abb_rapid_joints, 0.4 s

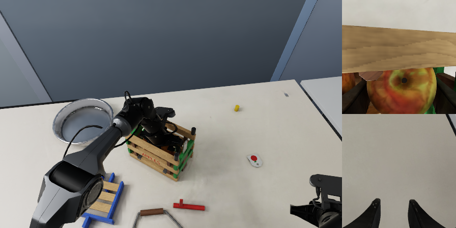R joints 17 41 -22 -40 68 47, 145 -409 139, 39 -46 -79, -41 -86 30, 28. L joints -24 140 -122 -24 69 9, 414 -29 75, -1 -41 -91, -53 -77 35, 65. Camera 0 7 746, 65 -7 -76, -10 -99 0
T_ROB_R: MoveAbsJ [17.0,41.1,-21.7,-39.8,68.3,47.3], vmax, fine, tool0;
T_ROB_R: g_MoveTo 28.1;
T_ROB_L: MoveAbsJ [-23.7,140.3,-121.9,-24.4,68.6,9.2], vmax, fine, tool0;
T_ROB_L: g_MoveTo 65.2;

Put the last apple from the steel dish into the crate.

T_ROB_R: g_MoveTo 27.9;
T_ROB_L: MoveAbsJ [-24.1,140.7,-122.2,-23.2,68.6,7.6], vmax, fine, tool0;
T_ROB_L: g_MoveTo 54.9;
